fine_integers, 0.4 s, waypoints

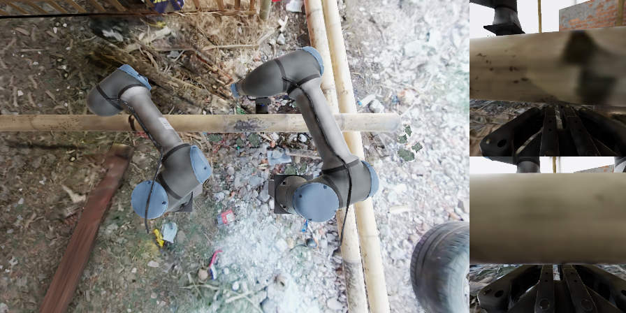R 317 -152 137, -99 0 15, 0 100 -2, 9. L 338 538 126, -99 -14 9, -15 99 -3, 9. Camera 88 -20 1159, 9 2 -100, 1 -100 -2
31711,-15249,13732,-199,-14241,175,869,33799,53799,12629,880,-14774,1382,857

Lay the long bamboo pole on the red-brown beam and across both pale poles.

31355,-17784,13780,-200,-14332,329,833,32560,51278,12403,913,-14743,1439,905
